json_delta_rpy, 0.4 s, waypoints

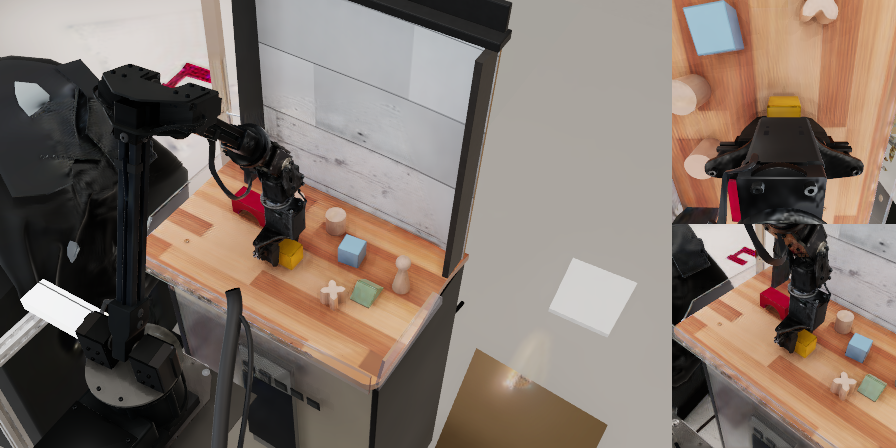R 287 15 17, 0 0 -100, -100 4 0, 35. Camera -285 -423 843, 58 35 -74, 52 -85 0

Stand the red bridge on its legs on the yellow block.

{"arm": {"position": {"x": 4.7, "y": 8.0, "z": 43.4}, "rotation": {"roll": -0.5, "pitch": -0.1, "yaw": 0.6}, "grip": 0.89}}
